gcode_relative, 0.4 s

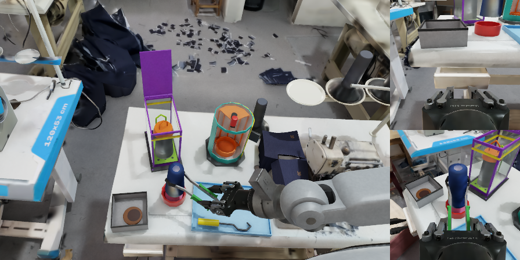R 373 93 107, 42 61 -67, 82 -58 -1, 43. L 257 267 -61, 89 -5 -45, -6 -100 1, 29. Camera 10 200 854, 62 -10 -78, -6 -99 8

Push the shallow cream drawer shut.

T1 G91 G1 X0.0 Y0.0 Z0.0 A0.0 B0.0 C0.0 S0.0
T2 G91 G1 X5.9 Y0.0 Z-0.2 A0.0 B0.0 C0.0 S29.7
